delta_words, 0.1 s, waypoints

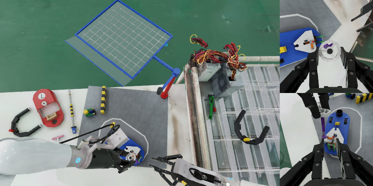R 83 737 -30, -79 57 24, 37 12 92, 23. L -12 738 -14, 57 82 -4, 57 -43 -70, 41. Camera 918, 4 94 34, 100 -4 0

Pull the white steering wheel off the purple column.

R right 0 tipaway 0 L left 9 up 1 tipaway 7 cw 10 tipright 1 close 41
